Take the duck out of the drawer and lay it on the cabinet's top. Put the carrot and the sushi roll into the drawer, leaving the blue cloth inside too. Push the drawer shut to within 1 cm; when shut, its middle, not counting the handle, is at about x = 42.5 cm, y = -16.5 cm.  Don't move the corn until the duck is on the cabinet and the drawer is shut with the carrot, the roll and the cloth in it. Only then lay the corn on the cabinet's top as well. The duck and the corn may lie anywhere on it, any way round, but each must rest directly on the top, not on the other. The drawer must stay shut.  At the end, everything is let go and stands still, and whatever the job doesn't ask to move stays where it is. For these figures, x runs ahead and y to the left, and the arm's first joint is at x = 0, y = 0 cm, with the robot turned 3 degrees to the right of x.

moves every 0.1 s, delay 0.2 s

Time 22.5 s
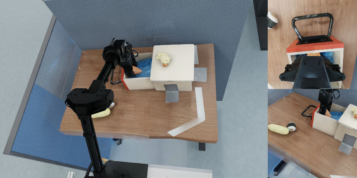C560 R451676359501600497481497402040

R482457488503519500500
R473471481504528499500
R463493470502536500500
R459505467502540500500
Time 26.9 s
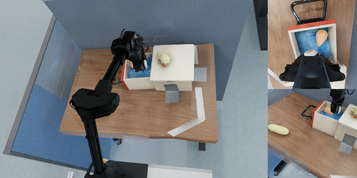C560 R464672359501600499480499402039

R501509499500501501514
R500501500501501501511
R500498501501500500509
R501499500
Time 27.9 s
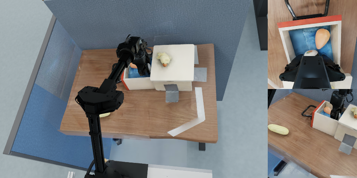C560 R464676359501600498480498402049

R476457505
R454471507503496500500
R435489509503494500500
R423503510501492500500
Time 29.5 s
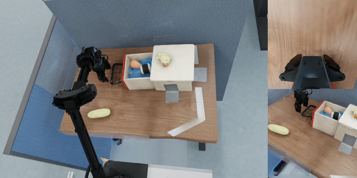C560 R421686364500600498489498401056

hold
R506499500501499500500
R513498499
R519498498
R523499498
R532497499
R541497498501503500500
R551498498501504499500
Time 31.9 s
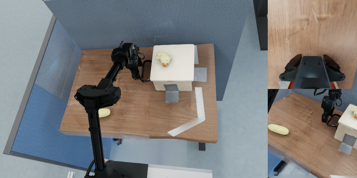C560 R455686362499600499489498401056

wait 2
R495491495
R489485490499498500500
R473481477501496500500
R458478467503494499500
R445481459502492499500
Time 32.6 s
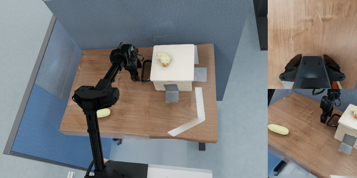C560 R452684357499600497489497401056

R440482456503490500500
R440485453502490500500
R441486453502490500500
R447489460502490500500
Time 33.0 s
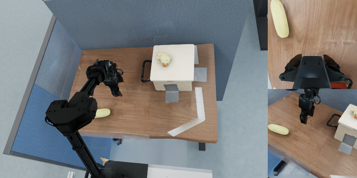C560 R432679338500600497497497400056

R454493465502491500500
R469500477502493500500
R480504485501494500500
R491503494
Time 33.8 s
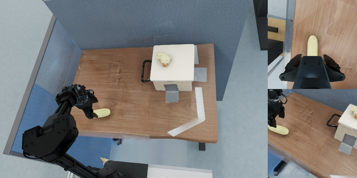C560 R413678323501600498507498400056

hold
R499509499
R499518498500500500500
R500524496
R500528495497499500500
R500525495497500500500
R500521495
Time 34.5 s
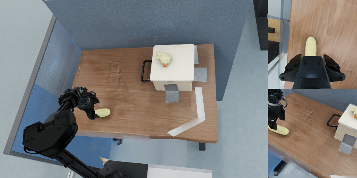C560 R413685324500600501508501400056

R500511498498500500460
R501503499499500500460
R501500500499501500460
R500501500499501500470
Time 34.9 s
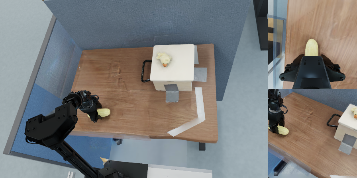C560 R413690323500600500508500400031

R500501499499501500471
R500501499499501500471
hold
R504492501500503500490
R508482503500505500490
R524468509500513500490
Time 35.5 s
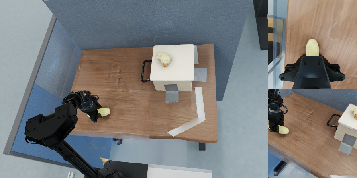C560 R413690323501600499508499400030

R539456516501521501490
R553452520502528501490
R559453521502532501490
R563455520502533500490
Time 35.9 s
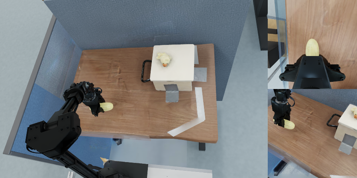C560 R425675327501600497488497401030

R564458519501533500490
R566463519500534501490
R569468519500535501490
R572480519500537501490
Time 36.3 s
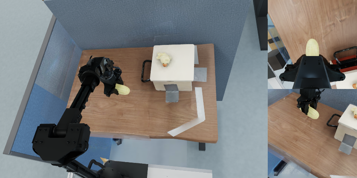C560 R448657337501600499449500414030

R574489519499538502490
R575499519498538502490
R576506519498538502490
R568518515498534503490
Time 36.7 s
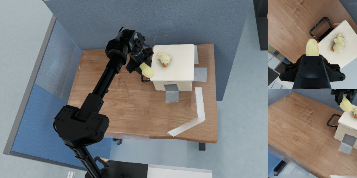C560 R476648346501600501414502449030

R560527513499529503490
R542537508499520503490
R527543504499512502490
R512537500498507503490
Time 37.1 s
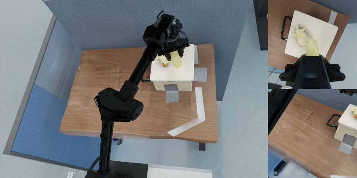C560 R499654352501600500401501486030

R504526499499503503490
R501512499500501502514
R499502500500500502511
R500500500501500501509
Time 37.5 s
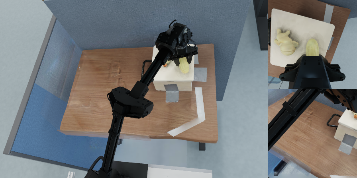C560 R502664353500600499400500490031

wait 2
R500502499
R500502499
hold
R501489498
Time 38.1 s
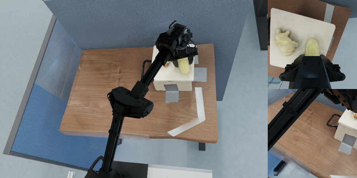C560 R501664353500600499400499490040

R501477497
R495466495
R489460494
R470470486501500500516
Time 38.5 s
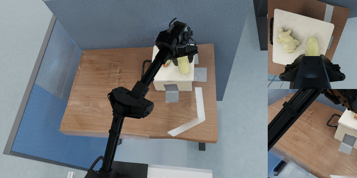C560 R501659352498600498400498490040

R454483478502500499516
R439487471501498499509
R430483470502497499500
R437484474502496499500
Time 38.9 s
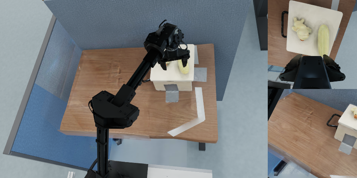C560 R488653342497600497400497494055

R448486478502496498500
R464490487502497498500
R475493492502497499500
R489496497
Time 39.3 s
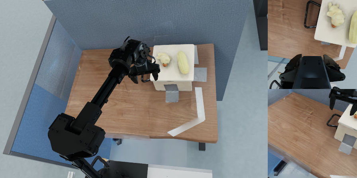C560 R468650332496600498400496493056

R497498499500498499500
hold
hold
hold
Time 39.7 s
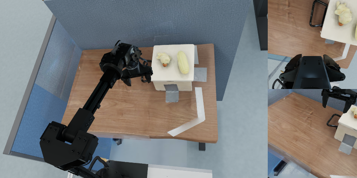C560 R466649332497600499400497492056

hold
hold
hold
hold
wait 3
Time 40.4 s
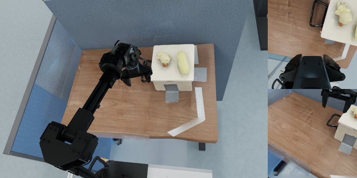C560 R466649332497600499400497491056

hold
hold
hold
hold
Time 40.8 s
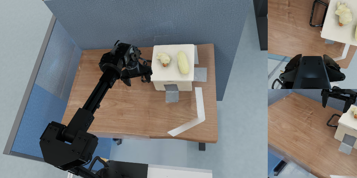C560 R466649332497600499400497491056

hold
hold
hold
hold
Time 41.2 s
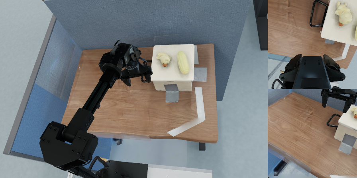C560 R466649332497600499400497491056

hold
hold
hold
hold
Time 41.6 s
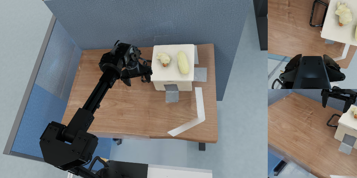C560 R466649332497600499400497491056

done
